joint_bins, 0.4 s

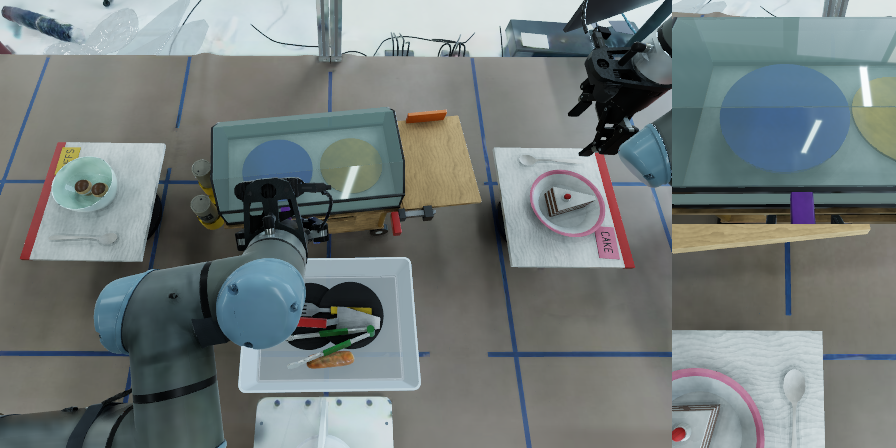R joints 68 -73 99 -88 135 -54, 573 -499 212, 0 6 -100, 100 -4 0, 87. L joints -16 -131 -115 -72 -65 -84, 401 53 224, 57 5 -82, 8 -100 0, 40. Camera 177 -26 811, 35 -1 -94, -2 -100 0

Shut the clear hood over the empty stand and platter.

128 128 128 128 128 128 255 132 124 118 143 131 125 128
